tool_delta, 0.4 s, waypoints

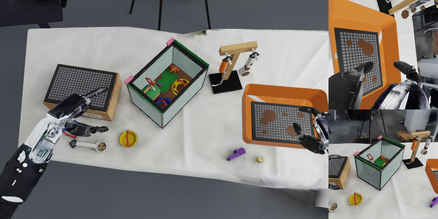R 370 650 233, -27 66 70, 17 -68 71, 36, tips 20 -3 149, 13 54 147, 0 30 93, -13 21 91, -33 33 92. L -165 645 262, 90 38 23, 4 -59 81, 94, tips 17 -30 146, 27 88 135, 28 31 78, 40 30 74, 52 31 72. Camera 770, 0 93 37, 100 0 0

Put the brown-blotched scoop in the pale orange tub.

R532527531484513538507t500500500
